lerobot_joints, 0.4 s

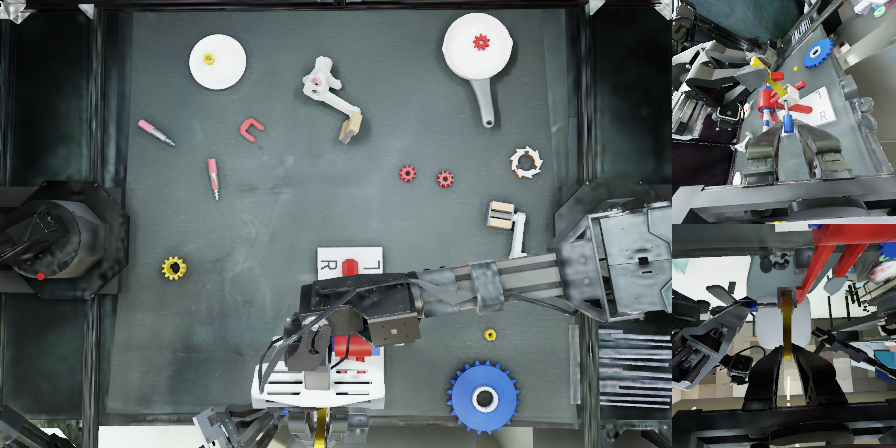R joints 8 28 -24 54 79 92, -257 24 227, -80 0 -60, -1 -100 1, 12. L joints -58 16 17 75 72 -72, -239 80 164, 38 -85 -37, -72 -2 -70, 15. Camera -21 -3 832, 6 1 -100, 0 -100 -1
{"right_j1.pos": 8.4, "right_j2.pos": 28.4, "right_j3.pos": -23.8, "right_j4.pos": 53.7, "right_j5.pos": 78.6, "right_j6.pos": 91.8, "right_grip.pos": 19, "left_j1.pos": -57.6, "left_j2.pos": 16.2, "left_j3.pos": 17.0, "left_j4.pos": 75.2, "left_j5.pos": 71.6, "left_j6.pos": -72.1, "left_grip.pos": 24}

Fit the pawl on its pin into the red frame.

{"right_j1.pos": 8.4, "right_j2.pos": 28.4, "right_j3.pos": -23.8, "right_j4.pos": 53.7, "right_j5.pos": 78.6, "right_j6.pos": 91.8, "right_grip.pos": 0, "left_j1.pos": -57.2, "left_j2.pos": 16.1, "left_j3.pos": 16.7, "left_j4.pos": 75.2, "left_j5.pos": 71.4, "left_j6.pos": -71.6, "left_grip.pos": 0}
